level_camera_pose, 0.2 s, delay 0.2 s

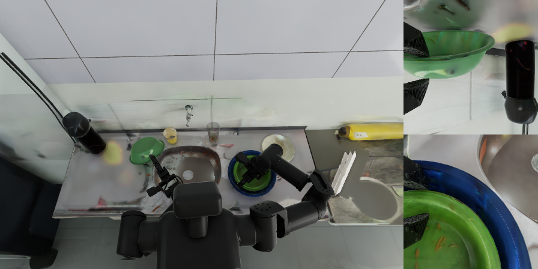R 217 1292 396, -26 96 -8, 70 24 67, 35. L -317 1197 534, -60 7 80, -4 -100 6, 33. Camera 1329, -1 87 50, 100 1 0
R554823349474596492570524567035 L421799383440507580496400506033

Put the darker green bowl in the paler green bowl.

R554822348476597493570522568000 L417792388440500580500400500000
